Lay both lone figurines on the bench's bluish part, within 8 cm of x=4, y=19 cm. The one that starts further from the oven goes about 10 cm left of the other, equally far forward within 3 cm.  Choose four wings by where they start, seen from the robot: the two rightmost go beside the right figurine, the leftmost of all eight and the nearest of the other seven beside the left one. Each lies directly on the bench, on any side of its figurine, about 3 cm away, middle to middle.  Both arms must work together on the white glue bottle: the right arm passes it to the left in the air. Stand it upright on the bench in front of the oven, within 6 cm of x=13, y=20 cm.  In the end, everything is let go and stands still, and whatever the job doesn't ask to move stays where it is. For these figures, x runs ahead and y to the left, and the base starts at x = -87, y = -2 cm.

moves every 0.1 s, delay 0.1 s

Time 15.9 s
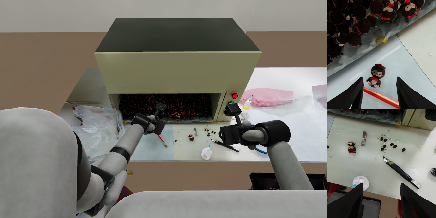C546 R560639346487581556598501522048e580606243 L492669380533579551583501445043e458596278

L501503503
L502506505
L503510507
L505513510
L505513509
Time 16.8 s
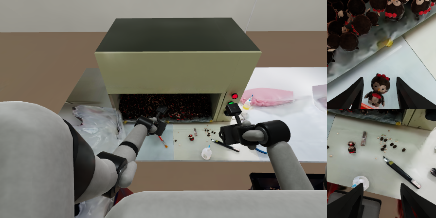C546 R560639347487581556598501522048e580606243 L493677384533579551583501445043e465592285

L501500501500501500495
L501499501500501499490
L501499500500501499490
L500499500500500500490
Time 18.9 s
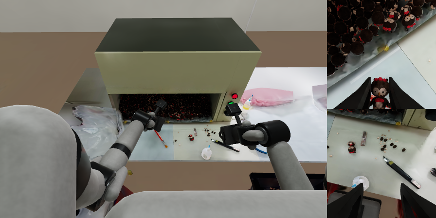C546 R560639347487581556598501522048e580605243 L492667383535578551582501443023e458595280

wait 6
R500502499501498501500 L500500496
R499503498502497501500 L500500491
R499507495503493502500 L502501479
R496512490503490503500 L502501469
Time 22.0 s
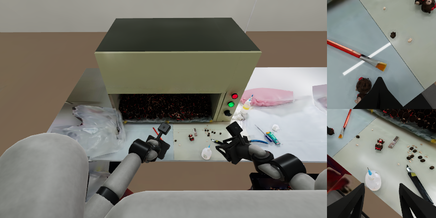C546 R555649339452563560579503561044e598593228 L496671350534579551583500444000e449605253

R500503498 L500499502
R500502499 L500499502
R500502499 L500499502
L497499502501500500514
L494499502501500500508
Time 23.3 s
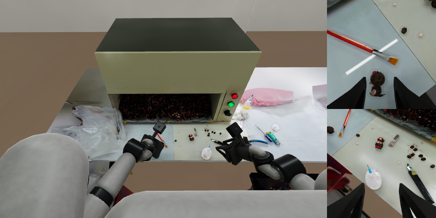C546 R556650339452564560579503561044e598593228 L491670352533579552583501444037e446604252

hold
hold
hold
hold
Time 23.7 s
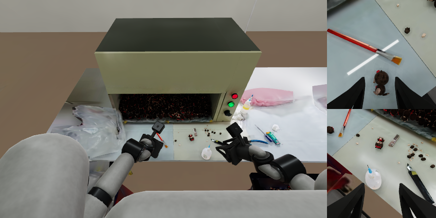C546 R556650339452564560579503561044e598593228 L490670352533579552583502444039e445603252

L501503500
L501505501
L502510502
L501515503
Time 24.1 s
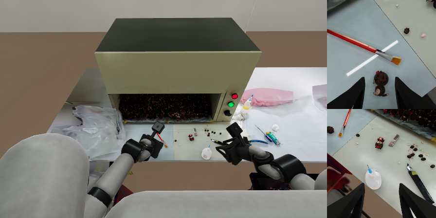C546 R556650339452564560579503561044e598593228 L490671352534578552583501444039e445603252

L503513504
L503510505
L503506505
L503504503
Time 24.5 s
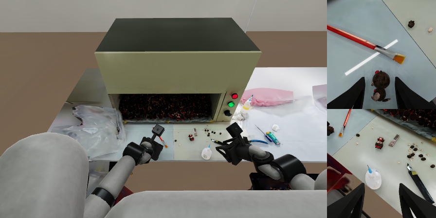C546 R556650339452564560579503561044e598593228 L490676352534579552583501445039e447604253

L502501503500501501495
L502500503500501501495
L502499502500500501490
L502500501500500500490
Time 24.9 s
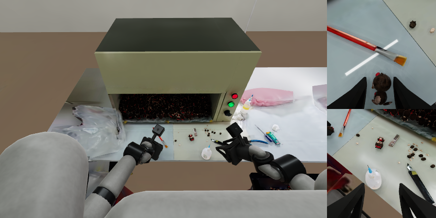C546 R556650339452564560579503561044e598593228 L490677353534578552583501444033e448604253

L502500501500500500490
L501500501500500501490
L501500501500500501490
L501501500500500500490
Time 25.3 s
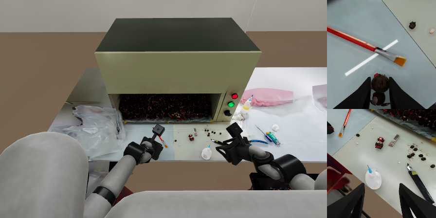C546 R556650339452564560579503561044e598593228 L490677353534578552583501444023e448604254

L501501500500500500495
L501500501500500501495
L502498500500500501495
L503495500500500501505
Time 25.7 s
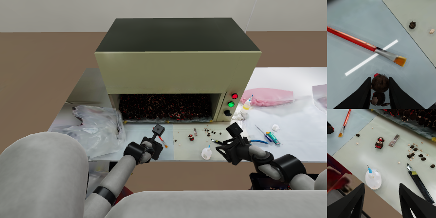C546 R556650339452564560579503561044e598593228 L490677353534579552583501444023e448604254

L504490500
L505487499
L504489499
L501494497
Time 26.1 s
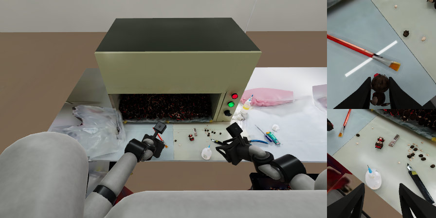C546 R556650339452564560579503561044e598593228 L492672353535578552583501444023e448604253

L501499497
hold
hold
hold
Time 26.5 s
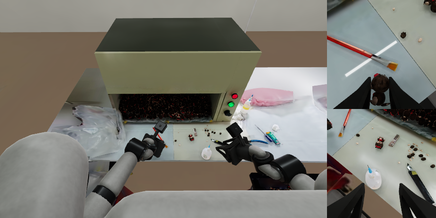C546 R556650339452564560579503561044e598593228 L493671353535578552583501444023e447604253

hold
hold
hold
hold
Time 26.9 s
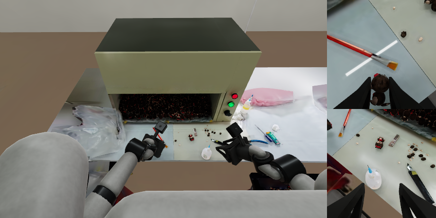C546 R556650339452564560579503561044e598593228 L492671353534579552583501444023e447604253

R499503499501498500500 L502502499
R497506498502496501500 L504504498
R495511496502494502500 L506506498
R494511495502494502500 L506507498
R495509496502495501500 L507506499
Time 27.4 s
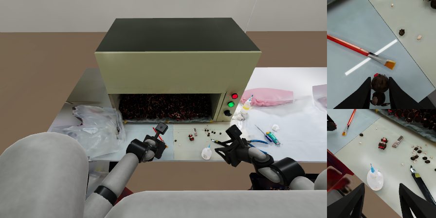C546 R555652338447561559576502566044e598593228 L494673352534579551583501444023e448604253

R495506498503495501500 L504505500
R497505499501497501500 L502503500
R498504499501498500500 L502504500
R496503500502497501500 L503506500
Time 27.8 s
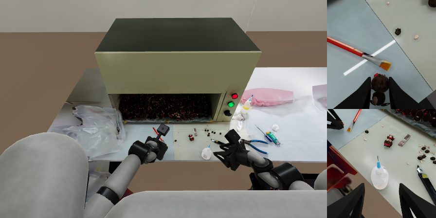C546 R553656337443559557572502569044e598593228 L495674351534579551583501444023e449605253

R496504500502496501500 L503507500
R499502501 L502505500
R499497503 L501503501
R499496503 L500502501501500500515
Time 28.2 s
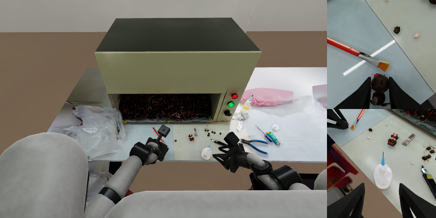C546 R553658335441558556570501572044e598593228 L496676351534579551583500444023e450605253

R499496503 L500501501501500500515
R498496503 L500501501501500500511
R498496503
R499496503
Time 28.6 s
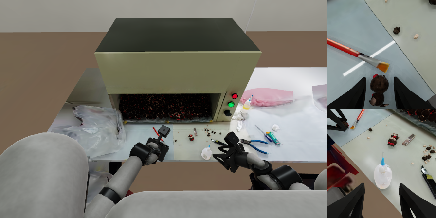C546 R553658336441558556570501572044e598593228 L496676351534579551583500444036e450605253

R499497503
R498497503
R499496503
R499496503
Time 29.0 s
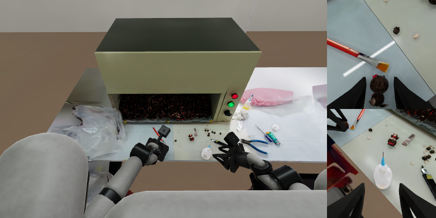C546 R553658336441558556570501572044e598593228 L496677351534579552583501444036e450605253

R499496503
R498497503
R498497503
R499497503
R499497502
R498497502
R499498502
hold
R499499501
R499499501
R499499501
hold
R499499501
R499499501
hold
L500494500
L499489500
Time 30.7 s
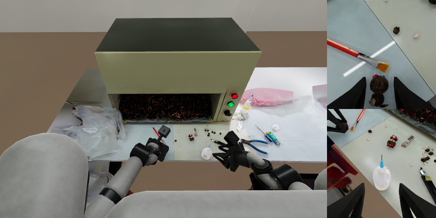C546 R553657336441558556569501572044e598593229 L496677351534578552583501444036e450605253

L501478500
L500471500500501499500
L503472501503504497505
L505478501504507495505
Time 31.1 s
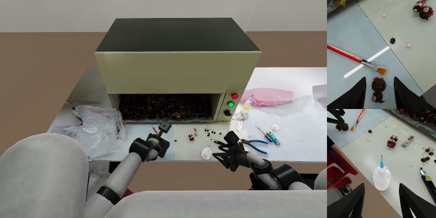C546 R552657336441558556569501572044e598593229 L497667352535577553582501443037e448605252

L509487501506510492508
L512491503508512490506
L512495503508513490509
L510499501507513491506
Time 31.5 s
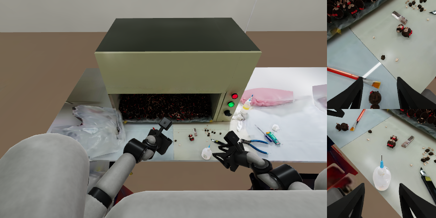C546 R552657336441558556569501572044e598593229 L502661353551566554573499432045e444603251

R497503502 L510497503507512490509
R495505505 L511494505508512490506
R492511510 L511494506508512490509
R490515515 L513494505508512490506
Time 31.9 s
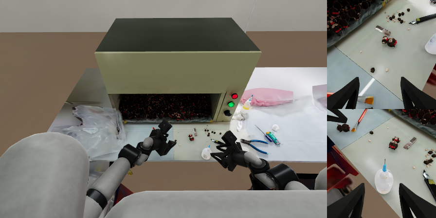C546 R550658337440558556569501573044e597594230 L507661354569552550560497420055e443602252

R489513515 L513492506508511491509
R491510515 L512492506508511491507
R495506510 L508494506506508493505
R497505506 L505496505504505496500
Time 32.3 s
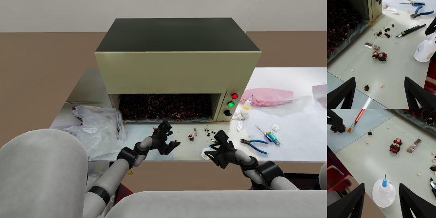C546 R545663342440558556569501573044e593598236 L511660355582538543547499412064e446603256

R501503503500501500495 L504495503502503498500
R502503501500501500495 L502497503
R502502500500501499490 L500497502
R503502500499501499490 L500498502
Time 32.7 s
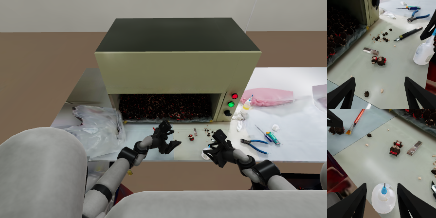C546 R544663343440557556569501573038e592599237 L513659356584534542544500410064e448603258

R503502500499501500490 L500498501
R502502500500501500490 L499498501
R503502500500501499490 L500498501
R503503499499501500490 L499498501
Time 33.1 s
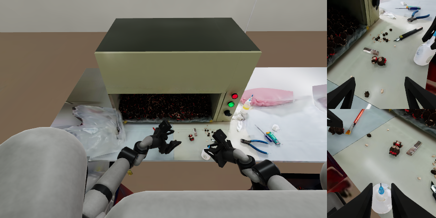C546 R545663343440557556569501573023e592599237 L513659356584534542544500410064e448603258

R502503499499501500495 L499498501
R503503499499501499490 L499499501
R503502500499501499495
R502502500500501500495 L500498501
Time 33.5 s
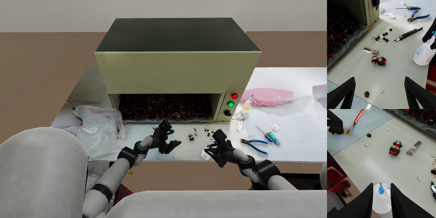C546 R545664343440557556569501573022e592599237 L513659356584534542544500410064e448603258

R502498499499501500495 L500498501
R502493498499501500505 L500498501
R502488497 L500498501
R503487498 L500498501
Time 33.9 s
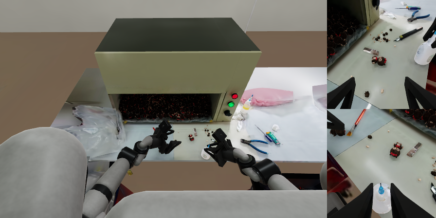C546 R544661343440557556568501573022e592598237 L513659356584534542544500410064e448603258

R503491496
R503494496
R503495496
R503497497
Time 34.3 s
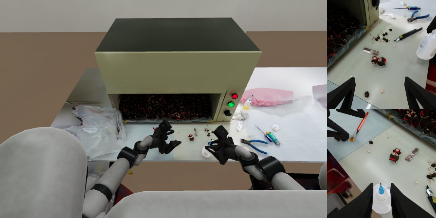C546 R544657343440557556568501573022e594597235 L513659356584534541544500410064e448603258

R502497497
R503496497
R503494497
R502497498
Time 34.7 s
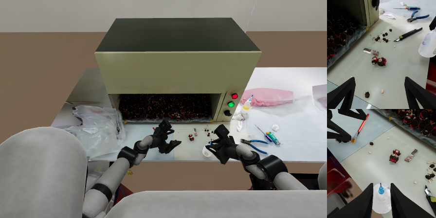C546 R544655343440557556569501573022e595596235 L513659356584534541544500410064e448603258

R502500498
R502502498
R502502498
R502502498
R502502498
R502502498
R502502498
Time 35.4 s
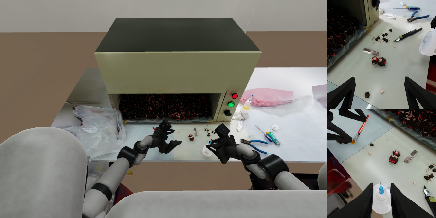C546 R544654342440557556569501573022e595596234 L513659356584534541544500410064e448603258

R502501499
hold
hold
hold
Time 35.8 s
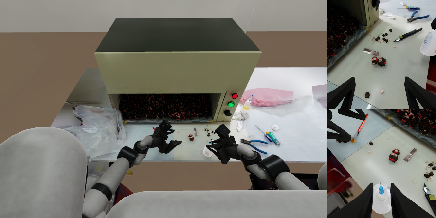C546 R545654342441558556569501572022e596596235 L513658356584534541544500410064e448603258

hold
R497499504500499500500 L504500502
R493498508500497500500 L507500504
R486495519500493500500 L517501508
R482493528501491499500 L523503510
R489493523501495499500 L519502506
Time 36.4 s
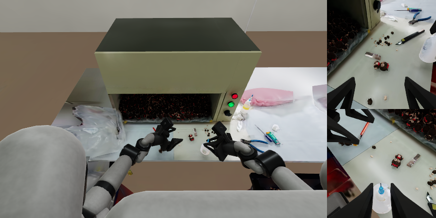C546 R541653346437558552565502576022e595596239 L516658358585534541544501410064e450603260

R488491524501494500500 L517500507
R483496524500492500500 L516503508
R484494523501493500500 L515503506
R486489523502494500500 L514501505
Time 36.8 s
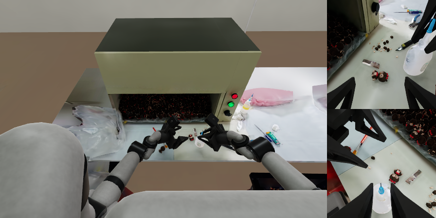C546 R536652354433558547558501581022e593596249 L522658361585534540543500410064e454603264

R488494519500494500500 L510503505
R488496516500495500500 L510503504
R489494515501496500500 L509502503
R491496510501496500500 L506503502
